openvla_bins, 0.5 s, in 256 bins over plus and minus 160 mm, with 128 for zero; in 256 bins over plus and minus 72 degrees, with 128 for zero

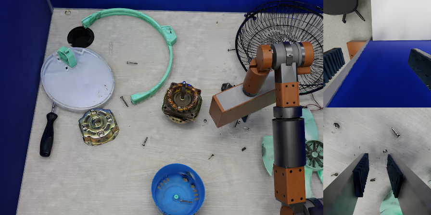R 189 29 988, 1 42 91, 91 -38 17, 24. L -436 30 552, -1 43 90, 5 -90 43, 88. Camera 955, 0 -43 -90

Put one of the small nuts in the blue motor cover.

135 125 135 128 130 131 69 128 128 128 128 128 128 255
